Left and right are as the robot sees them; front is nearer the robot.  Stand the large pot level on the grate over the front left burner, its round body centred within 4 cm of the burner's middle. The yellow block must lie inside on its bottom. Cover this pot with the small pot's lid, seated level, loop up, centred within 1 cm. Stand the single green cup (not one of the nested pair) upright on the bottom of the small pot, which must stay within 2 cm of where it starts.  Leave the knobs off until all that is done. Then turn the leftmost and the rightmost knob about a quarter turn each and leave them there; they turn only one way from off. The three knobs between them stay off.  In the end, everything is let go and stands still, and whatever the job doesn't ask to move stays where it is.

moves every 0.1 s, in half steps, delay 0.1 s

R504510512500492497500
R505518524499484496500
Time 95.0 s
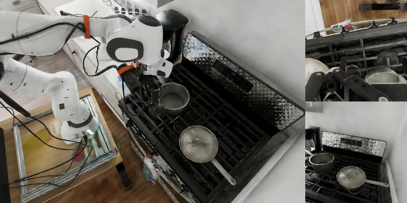C557 R496663359494599485452510587087e380588354

R510534545497470490491
R512546561498458487491
R511554569495452484488
R509554570494448482495
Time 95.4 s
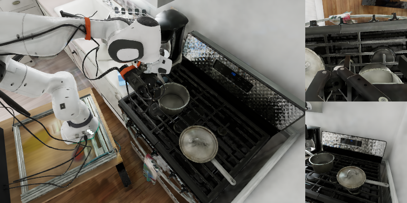C557 R499668366500599485441512580077e381588353

R508554568494448482490
R508552568496448481494
R509550566496448481490
R509550566496446481495
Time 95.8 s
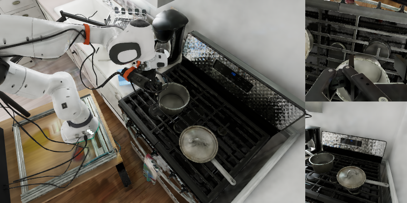C557 R501676376510598484426518565066e381589352

R510550567496446481490
R508550568496446481495
R509546566497450482490
R510542557495456484495
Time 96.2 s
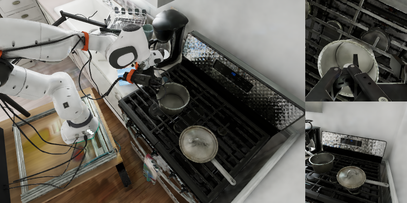C557 R503685388524596488413527541055e382589350

R510536547495462486494
R508524531496474491500
R507518527497478492494
R509514523498480494494
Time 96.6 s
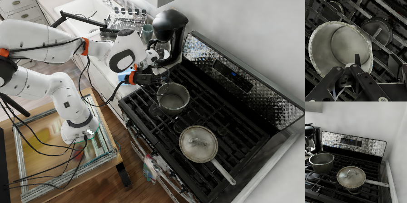C557 R504691395531595492409532526049e384588350

R509514523498482494500
R507514520498484494500
R506512518496484495500
R506512518496484495500
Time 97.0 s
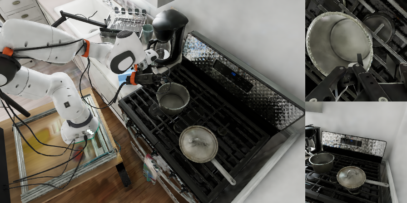C557 R505693398534594494408535519044e385588351

R506510518496486495500
R506510518498486494500
R504508512499490496500
R503504508498492497500
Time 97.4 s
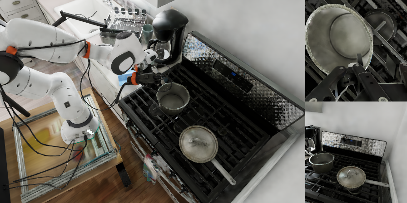C557 R505694400536593495408536514044e387587352

R502500503499494498500
R502498503
R502498503
R502498503
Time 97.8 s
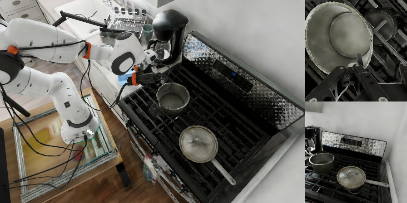C557 R505695401536593495408536512044e387587352

hold
hold
hold
hold
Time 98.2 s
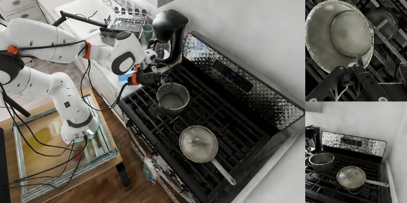C557 R506695401537593495408537511044e388587352

hold
R506512498
R510524497
R518546497
R525562497
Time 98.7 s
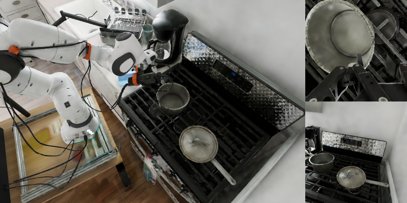C557 R506696401537593496408537510044e389587353

R531574495498504501494
R534574492498506501494
R530558493500506500495
R530548493500506500500
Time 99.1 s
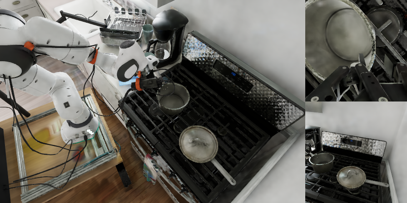C557 R509704401537593497408537508037e396585357

R531536495499506498500
R528528494499508498500
R526524495499508498494
R525520497499508498494
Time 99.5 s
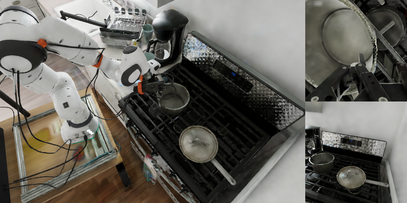C557 R511712401537593496407537508036e404584362

R525518497499506498500
R520512497500506500500
R520512497502506499500
R520510497500506497500
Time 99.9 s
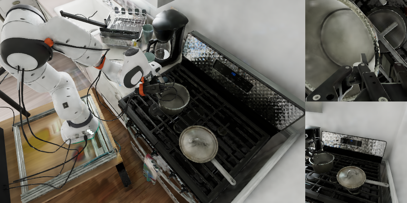C557 R512715401537593496407537508031e408584364

R518506497500506497490
R513502498499506498490
R512500499500506500484
R509498498500506500492
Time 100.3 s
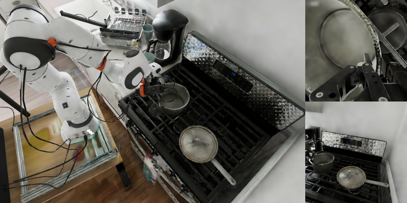C557 R513716400537593497407537508020e409584364

R509496498500508500481
R508496497500508500487
R509496498500506500489
R509494498499506498491
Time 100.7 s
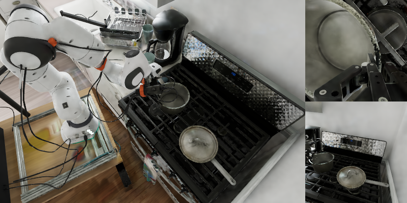C557 R513716400537593496407537508009e410584365

R509494498499506498491
R509494498499506498491
R509494498499506498491
R509494498
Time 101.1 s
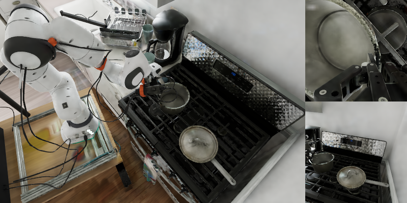C557 R513716400537593496407537509009e410584365

R509494498
R509494498
R508494497
R506494498
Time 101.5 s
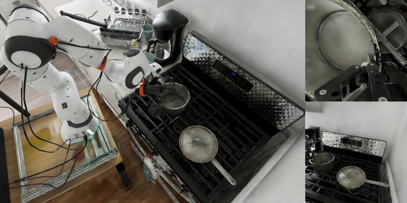C557 R513716400537593495408537511009e410584365

R504494499
R503494498
R502494499
R502496499
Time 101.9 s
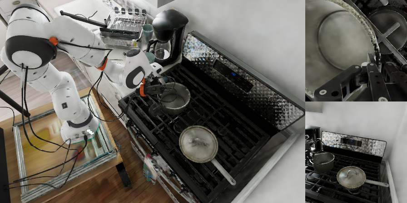C557 R513716400537593495408537511009e410584365

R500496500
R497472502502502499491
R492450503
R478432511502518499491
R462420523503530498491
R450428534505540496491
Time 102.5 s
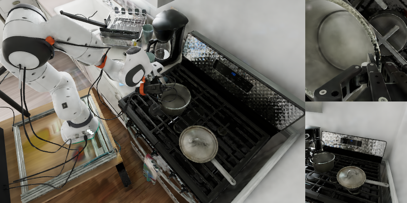C557 R514712399536593491408537515009e407584364

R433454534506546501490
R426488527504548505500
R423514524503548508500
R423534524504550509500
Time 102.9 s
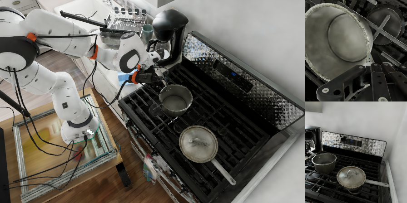C557 R509701403538591484416541535000e396584362

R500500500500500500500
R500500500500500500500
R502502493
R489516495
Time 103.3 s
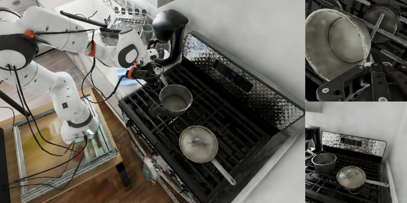C557 R508699405539590481421543543000e395585363

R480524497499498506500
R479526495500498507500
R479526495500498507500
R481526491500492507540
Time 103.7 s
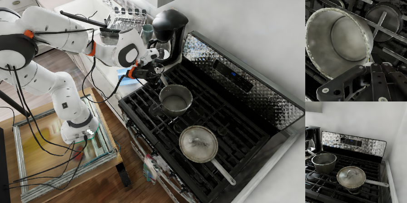C557 R509698405539590481421544543000e394585363

R483526487500486510540
R489522481500474510539
R495516479501464512529
R492514489504470509520
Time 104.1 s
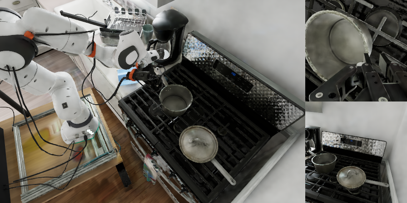C557 R509700402538591481418542538026e395585362

R488512491506470508512
R485510496506470508500
R484510499506470508500
R486510498507470510500
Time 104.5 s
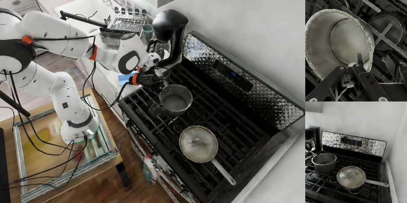C557 R510700399538591485412540526043e395585360

R486510498507470510500
R486510498507468510500
R485510503508476507500
R484510509508484504500
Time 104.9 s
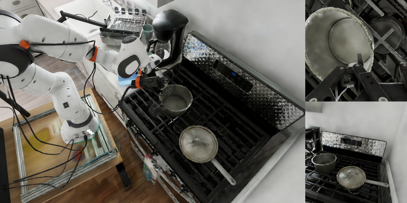C557 R511700396536593489408538514043e394585357

R482510513508490504500
R482510516508492504500
R483510515508494504500
R485510513508494504500
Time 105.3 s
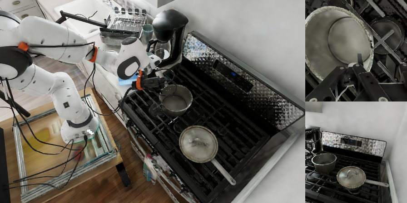C557 R510700396536593491408537511043e394585356

R487508509507496502500
R490506507
R495502504
hold
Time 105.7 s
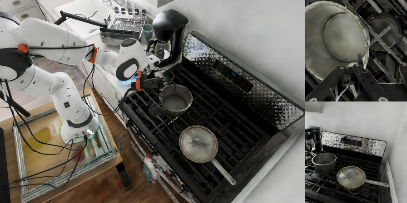C557 R509701397535594495407535510043e394585355

hold
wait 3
R513510501
R523522501
R540538500500502497494
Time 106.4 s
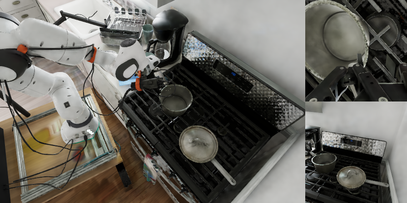C557 R509701398535593496407536510043e394585355

R552552499498502497494
R552552497
R550552493495504496500
R545548494496504498500
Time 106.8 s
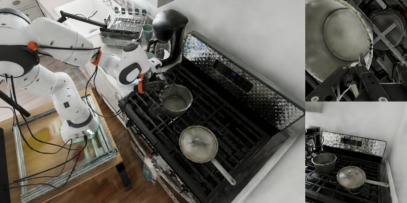C557 R512706398536593498407536510037e400585358

R538540492496504498500
R534536492494504499494
R530530493494504499494
R528528494496504498500
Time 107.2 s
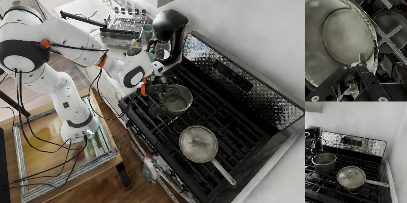C557 R515711398536593497407536510035e406584362

R525522494
R524520495
R522520493
R521516495496504498490
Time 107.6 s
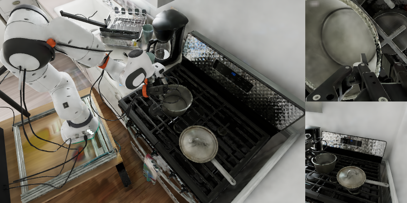C557 R516714398536593497407536510031e410584364

R516512495496504498490
R514510495496504498484
R512508496496502498492
R511508495496502498481
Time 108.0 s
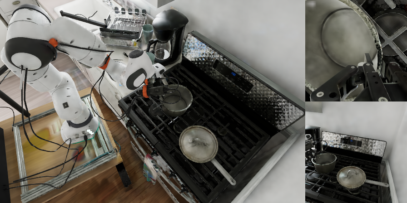C557 R517715398536593497407536510018e411585364

R511506495496502498487
R511506495496504498490
R511506495496502498490
R511506495496502498490
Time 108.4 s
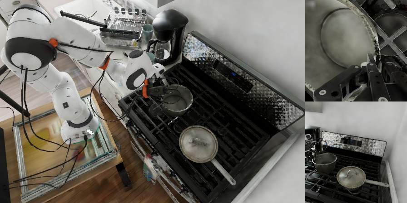C557 R517715398536593496408537511010e411585364

R511506495
R512506496
R510506497
R508506501
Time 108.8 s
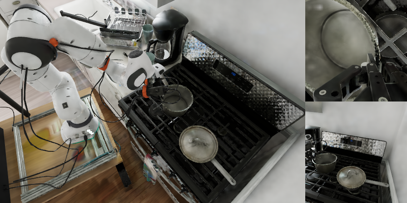C557 R517715397537593495408538511009e411585365

R504506502
R499506506
R495506504
R494504505
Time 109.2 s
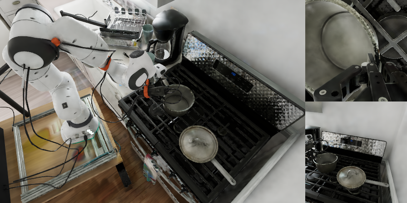C557 R519715397538592494408538511009e412585365

R492504503
R492504503
R498496501
R502486499
R502478499
R502470499
R502466499
R501460502
R501460502
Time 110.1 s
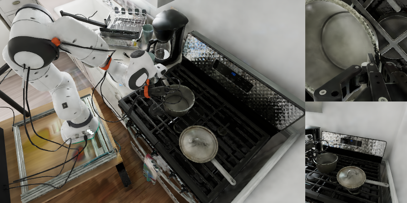C557 R519715396537593494408538511009e412585365

R500460503
R500462503
R500462503
R500462503
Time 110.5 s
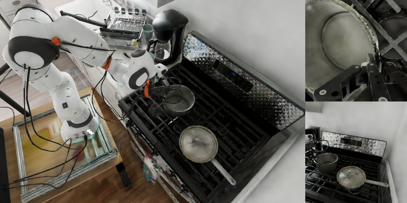C557 R519715396537593494408537511009e412585365

R500462503
R500462503
R500466503
R502470503
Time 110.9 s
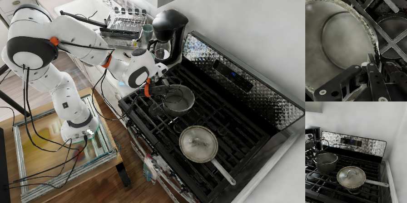C557 R519713396535593493407536511009e411585365

R501478502
R498490501
hold
R496506501
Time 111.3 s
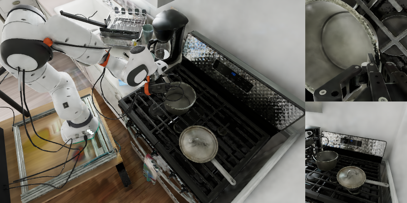C557 R520709397537593494408538511009e408584363

R497508500
R501504502
R504502502
R504500502
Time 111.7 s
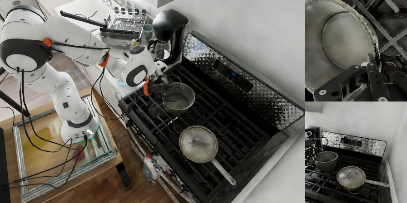C557 R518710396537593494408537511009e408584363

R504500502
R495498506502508499490
R483494510502518499490
R463490520502532499490
R442486525500544500490
R430484527497550500490
R425484523496554498490
